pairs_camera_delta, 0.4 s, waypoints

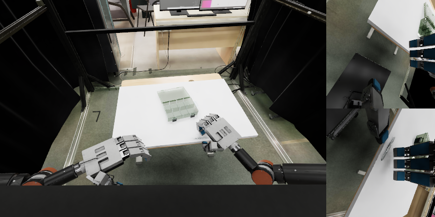R 214 155 746, -1 45 89, -2 89 -45, 28, tips -99 -66 136, -96 -106 132, -70 -122 129, -44 -137 125. L -149 259 572, 8 67 74, 48 -68 56, 115, tips -103 43 145, -140 179 140, -110 195 139, -80 208 137. Base. Head 0 50. Camera 701, -1 -64 -77

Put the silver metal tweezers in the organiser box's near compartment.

R: position x=-3 y=-5 z=+13 rotation rx=+2.9 ry=-2.6 rz=-3.4 grip=+5 index index_x=-1 index_y=-1 index_z=+1 middle middle_x=-1 middle_y=-1 middle_z=+1 ring ring_x=-1 ring_y=-1 ring_z=+1 | L: position x=+0 y=+0 z=+0 grip=+2 thumb thumb_x=+0 thumb_y=+0 thumb_z=+0 index index_x=+0 index_y=-1 index_z=+0 middle middle_x=+0 middle_y=+0 middle_z=+0 ring ring_x=+0 ring_y=+0 ring_z=+0 | head pan=+0.0 tilt=-0.1
